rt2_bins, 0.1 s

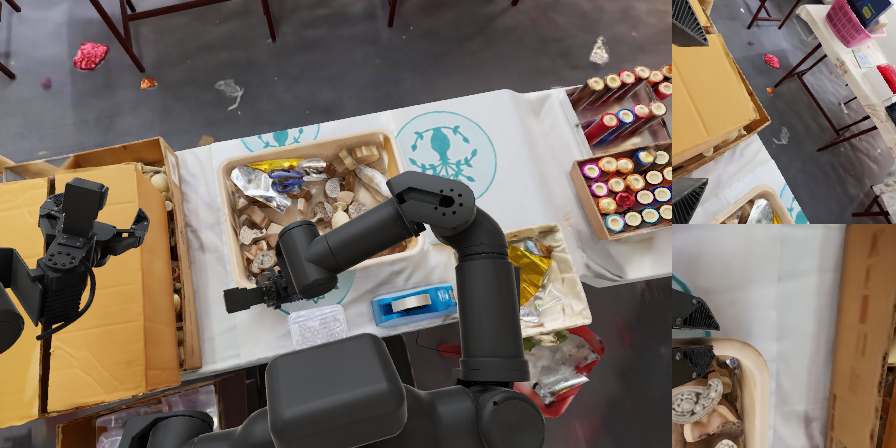R 293 143 89, 14 40 -90, 98 5 18, 15. L 443 347 406, 74 6 -67, -29 -87 -40, 107. Camera 142 -19 1119, 26 -4 -96, -16 -99 0

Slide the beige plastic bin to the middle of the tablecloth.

0 128 127 127 127 128 128 255 128 128 128 128 128 128 1
